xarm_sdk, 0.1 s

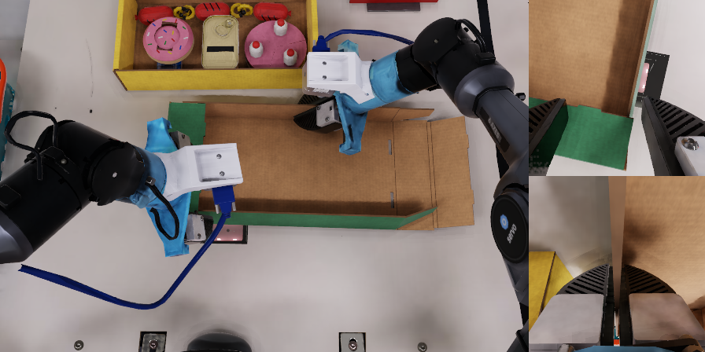R 408 -86 167, 2 62 -78, -100 3 0, 2. L 270 66 217, 11 -27 -96, -98 -17 -6, 64. Camera 122 -29 834, 27 1 -96, 0 -100 -1
right.set_servo_cartesian([408.4, -85.5, 166.6, -179.7, 38.4, -91.4])
right.set_gripper_position(22)
left.set_servo_cartesian([269.5, 65.6, 216.8, -176.4, -16.4, -81.2])
left.set_gripper_position(566)

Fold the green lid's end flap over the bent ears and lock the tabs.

right.set_servo_cartesian([406.0, -83.9, 166.6, -179.6, 38.3, -91.3])
right.set_gripper_position(0)
left.set_servo_cartesian([263.6, 70.4, 214.9, -185.3, -17.6, -83.4])
left.set_gripper_position(557)
